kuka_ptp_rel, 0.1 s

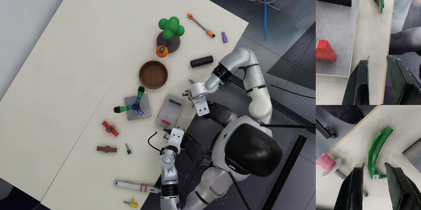R joints -82 -56 84 -29 1 27 74, 197 -84 47, -11 0 -99, 62 79 -7, 25. L joints -28 81 -44 -35 -57 26 -28, 169 70 55, 4 -76 -65, -95 -23 20, 17. Camera 293 65 1083, 2 -3 -100, -83 -56 0

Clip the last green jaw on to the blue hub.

R: PTP_REL {A1 0.90, A2 -0.11, A3 0.39, A4 0.10, A5 -0.69, A6 -0.06, A7 -0.85}
R: GRIP(25.0)
L: GRIP(17.7)
